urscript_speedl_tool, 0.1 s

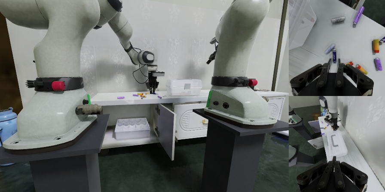R 504 -90 945, -61 79 8, 12 0 99, 0. L 69 154 981, 0 100 0, -77 0 -64, 29. Camera 498, 0 19 98, 100 0 0

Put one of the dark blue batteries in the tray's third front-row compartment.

speedl(in_tool([0.000, 0.000, 0.000, 0.00, 0.00, 0.00]), a=5) # right
rq_move(255) # right
speedl(in_tool([0.000, 0.000, 0.000, 0.00, 0.00, 0.00]), a=5) # left
rq_move(171) # left
